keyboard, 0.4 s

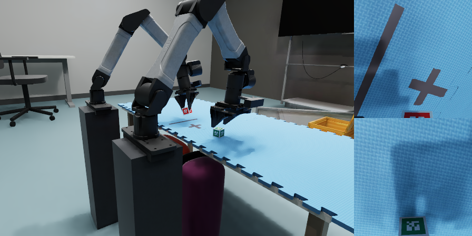R 167 248 828, -8 100 1, -73 -5 -69, 74. L 40 223 973, 23 94 -25, 84 -32 -44, 29. Camera 312, 0 27 96, 100 -1 0

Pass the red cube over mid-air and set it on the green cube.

R> a8 r73 w29 i16 e1 j15 x1 L> d7 r33 s4 k8 e8 l11 x29
